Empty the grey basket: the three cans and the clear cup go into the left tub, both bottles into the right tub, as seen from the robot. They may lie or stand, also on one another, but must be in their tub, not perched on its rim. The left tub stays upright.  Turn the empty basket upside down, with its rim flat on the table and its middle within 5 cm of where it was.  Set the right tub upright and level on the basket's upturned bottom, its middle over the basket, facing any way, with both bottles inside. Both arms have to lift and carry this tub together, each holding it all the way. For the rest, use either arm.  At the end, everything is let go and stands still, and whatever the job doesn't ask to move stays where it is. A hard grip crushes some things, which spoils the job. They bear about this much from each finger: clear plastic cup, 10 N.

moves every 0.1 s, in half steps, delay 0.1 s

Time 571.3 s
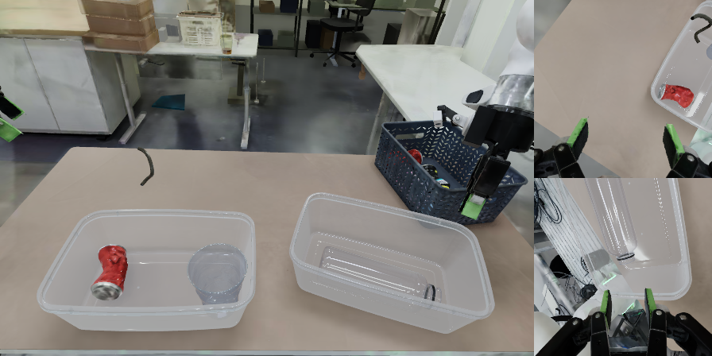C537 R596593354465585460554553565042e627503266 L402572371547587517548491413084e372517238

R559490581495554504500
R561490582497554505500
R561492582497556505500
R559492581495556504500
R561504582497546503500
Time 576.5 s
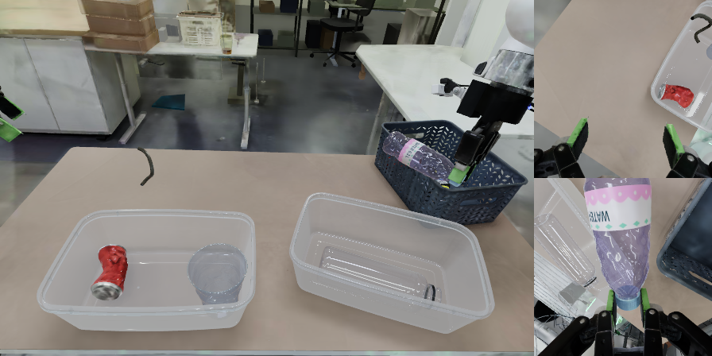C537 R595592365490598483569520570030e625503262 L402572371547587517548491413084e372517238

R460508413514456467490
R466506424511462472490
R469506434509468477490
R482502458505478485490
R489502472505486490490
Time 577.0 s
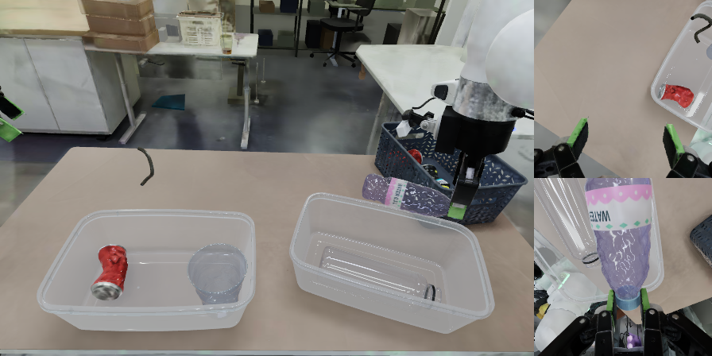C537 R587593349513599491548501588030e629507249 L402572371547587517548491413084e372517238

R499500490502496496490
hold
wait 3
R500510500
R498520501
R498550501
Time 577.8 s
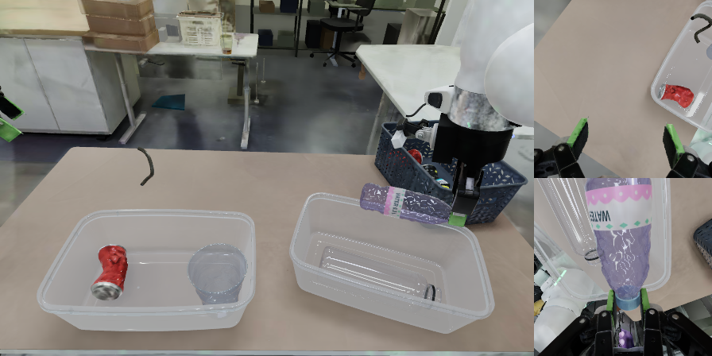C537 R587595348515598492546500589030e630508248 L402572371547587517548491413084e372517238

R500570503
R501586502
R501586502501498502490
R500578503
R500572503
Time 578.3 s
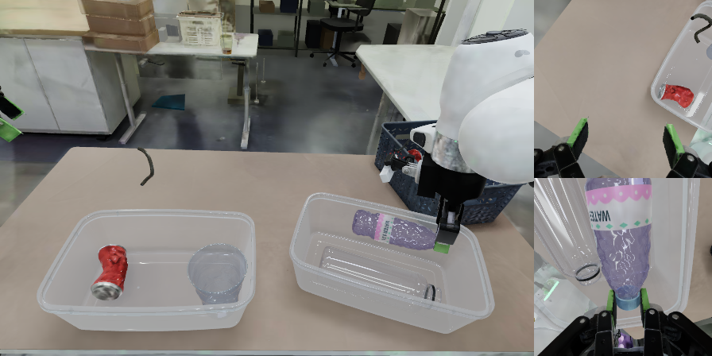C537 R587614348515599492546500589030e627506252 L402572371547587517548491413084e372517238

R501552504
R501538502
R501520502
R501516502
R501508502500500500514
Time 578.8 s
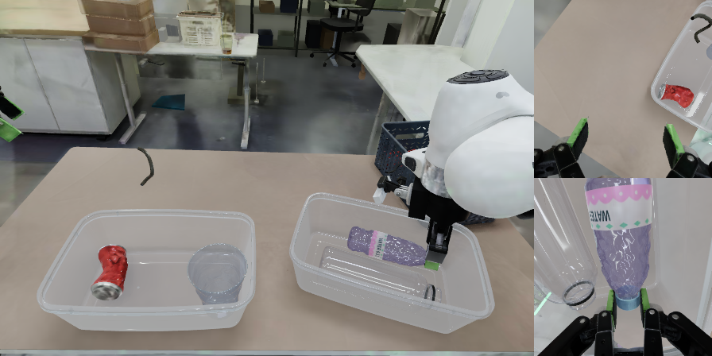C537 R587623348515599492546500589030e625504256 L402572371547587517548491413084e372517238

R501504502500500500512
R501500502500500500512
R501500502500500500507
hold
hold
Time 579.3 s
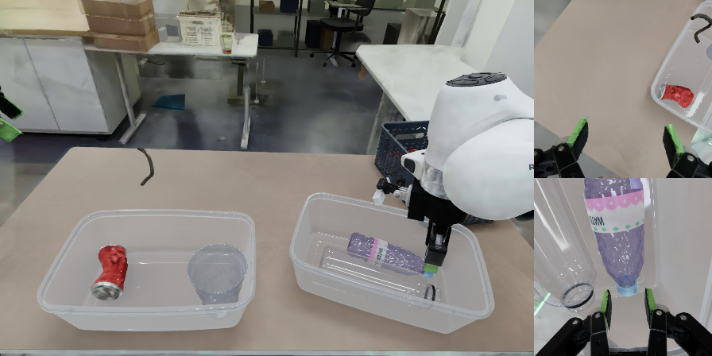C537 R587624348515599492546500589042e624504257 L402572371547587517548491413084e372517238

hold
R498488501
R496476501
R491442502
R487420500
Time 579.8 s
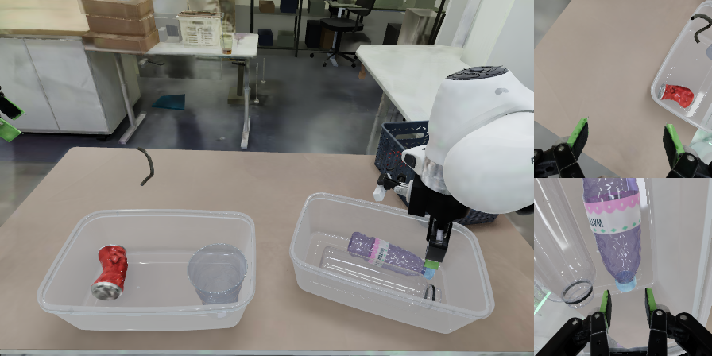C537 R586616349515599493546499589043e625504255 L402572371547587517548491413084e372517238

R494400508501504502500
R500400516501508502500
R522438553503524503538
R538472584503538503538
R551504612504546505535
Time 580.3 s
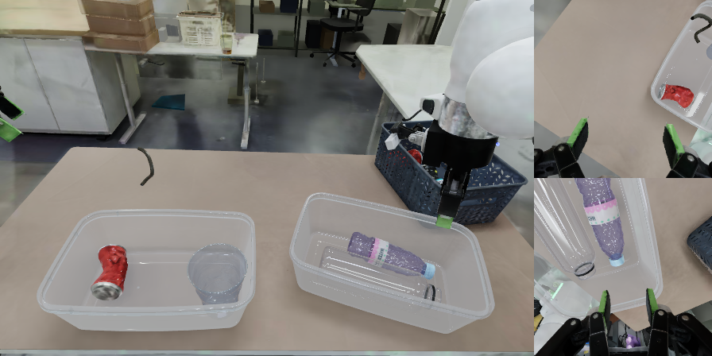C537 R592600362512599493564498577059e624504258 L402572371547587517548491413084e372517238

R547504616505548503526
R547498613507548505517
R548500611507548505508
R550502616507550505500
R547502616507550505500
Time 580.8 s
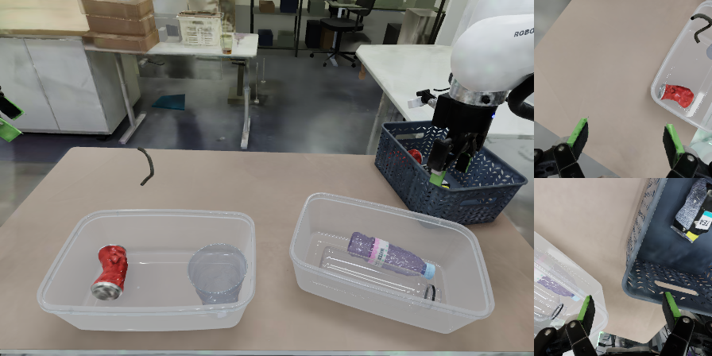C537 R606601392505600495592497540081e614501280 L402572371547587517548491413084e372517238

R547502616507548505500
R548500614507548505500
R541500599507542505500
R536498588504536505500
R521498555503524503500
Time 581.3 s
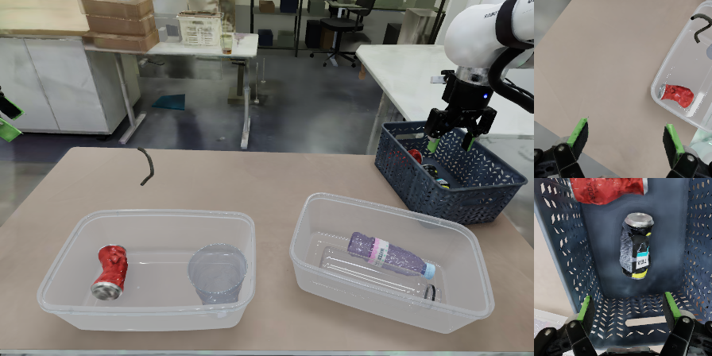C537 R618601417501600499600499503081e609503299 L402572371547587517548491413084e372517238

R513498536501516502500
R499498511501508502500
R498498504
hold
hold
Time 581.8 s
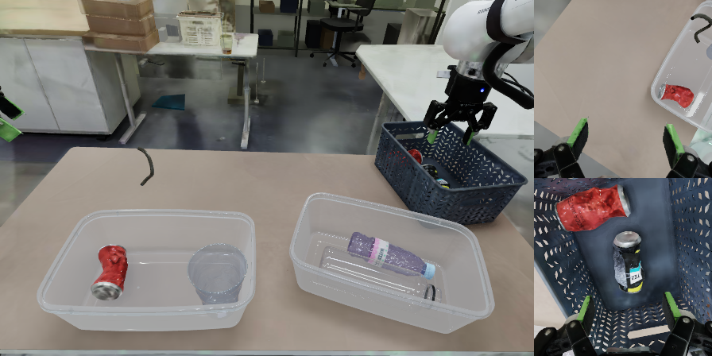C537 R619601420501600500600499497081e608505304 L402572371547587517548491413084e372517238

hold
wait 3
R500512500
R500524500
R502556499500498500500
R503576500
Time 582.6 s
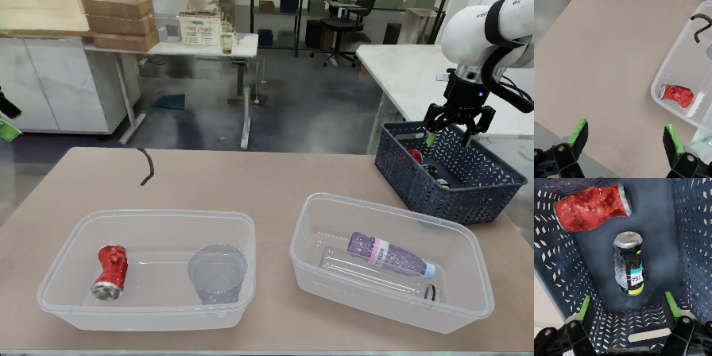C537 R619606420500600500600500498081e608506306 L402572371547587517548491413084e372517238

R501588502
R500586503
R498574501
R500568500
R498548501
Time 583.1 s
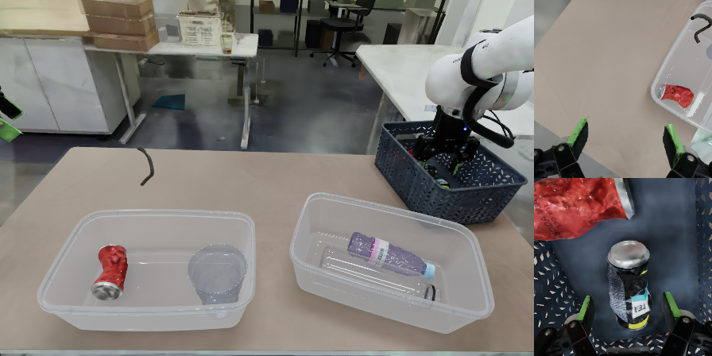C537 R619627420501600500600499498081e606509312 L402572371547587517548491413084e372517238

R498536501
R498520501
R500514500
R498508501500498500460
R498504501500498500460
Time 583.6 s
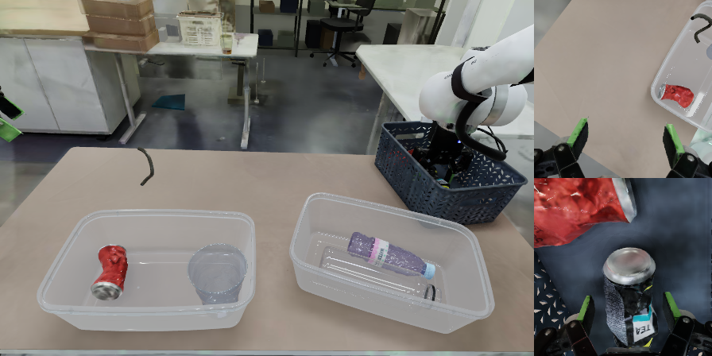C537 R619633420501600500600499499073e606510315 L402572371547587517548491413084e372517238

R500502500500500500460
R500500500500500500460
R500500500500500500460
R500500500500500500460
R500500500500500500460
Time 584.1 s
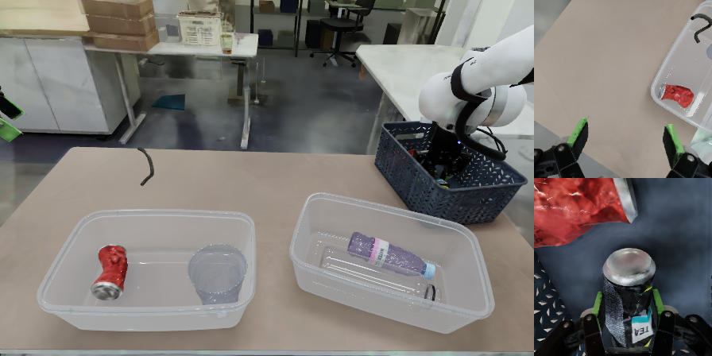C537 R619633420501600500600499499056e606510315 L402572371547587517548491413084e372517238

R500488500500500500460
R498476501
R499436498
R500406497
R500384497
